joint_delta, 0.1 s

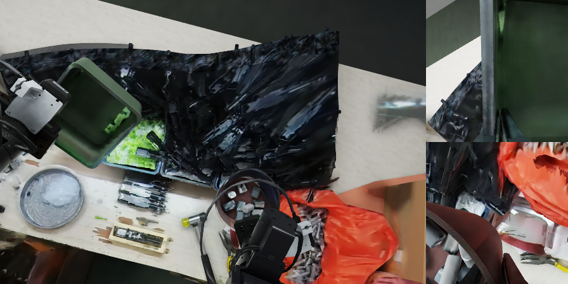R joints -10 92 79 -48 8 50, 389 -322 193, 46 -22 -86, -81 -51 -30, 14. L joints -14 106 109 -39 -4 20, 514 112 316, 80 -12 -59, -37 -87 -31, 3. Camera 348 -131 890, 27 -8 -96, 19 -97 13

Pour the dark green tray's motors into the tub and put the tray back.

R410550557525472466494 L532506498430505374497
